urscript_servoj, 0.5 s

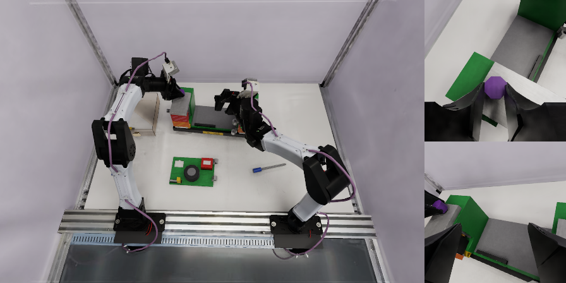R joints 36 95 62 28 17 23, 439 -33 244, 94 32 -9, 27 -89 -37, 89. L joints -2 117 105 -33 57 40, 499 162 209, 36 -85 -39, -92 -39 1, 26. Camera -173 12 956, 50 1 -87, 2 -100 -1
servoj([0.6295, 1.6523, 1.0764, 0.4814, 0.2986, 0.4014]) # right
rq_move(1) # right
servoj([-0.0328, 2.0429, 1.8288, -0.5827, 0.9982, 0.6945]) # left
rq_move(181) # left

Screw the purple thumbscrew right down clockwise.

rq_move(0) # right
servoj([-0.0262, 2.0358, 1.8177, -0.5933, 1.0339, 0.7456]) # left
rq_move(255) # left
